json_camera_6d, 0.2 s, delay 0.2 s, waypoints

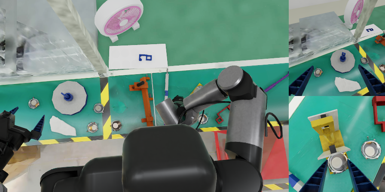R 196 51 1125, 37 -10 92, 58 81 -14, 43. L -424 67 898, 24 -68 69, 96 29 -5, 101. Camera 1147, 0 -17 -99
{"right": {"position": [0.196, 0.051, 1.125], "rotation": [0.728, -0.583, -0.360, 0.575, 0.806, -0.141], "gripper": 0.043}, "left": {"position": [-0.424, 0.067, 0.898], "rotation": [0.165, -0.671, -0.723, 0.957, 0.288, -0.049], "gripper": 0.101}}

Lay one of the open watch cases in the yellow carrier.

{"right": {"position": [0.198, 0.051, 1.128], "rotation": [0.728, -0.583, -0.360, 0.575, 0.806, -0.141], "gripper": 0.000}, "left": {"position": [-0.424, 0.067, 0.898], "rotation": [0.165, -0.671, -0.723, 0.957, 0.288, -0.049], "gripper": 0.101}}
